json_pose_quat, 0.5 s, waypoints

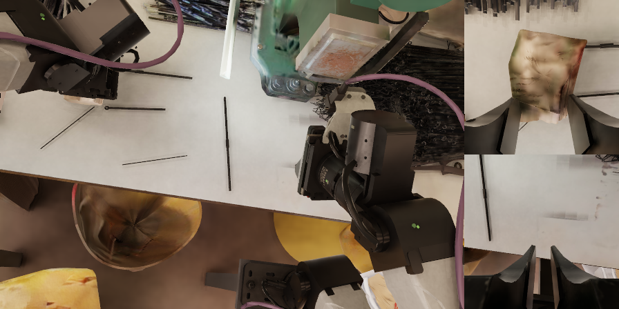R 186 -267 108, 59 9 -80, 16 -99 1, 17. L 283 91 52, 50 5 -87, 7 -100 -2, 52. Camera 3 -16 703, 29 -21 -94, 10 -96 24
{"right": {"position": [0.186, -0.267, 0.108], "rotation": [0.021, -0.946, -0.076, -0.313], "gripper": 0.017}, "left": {"position": [0.283, 0.091, 0.052], "rotation": [0.017, -0.965, -0.031, -0.258], "gripper": 0.052}}

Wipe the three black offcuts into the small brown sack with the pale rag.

{"right": {"rotation": [0.021, -0.947, -0.076, -0.313], "gripper": 0.018}, "left": {"position": [0.307, 0.042, 0.062], "rotation": [0.025, -0.913, -0.040, -0.405], "gripper": 0.011}}
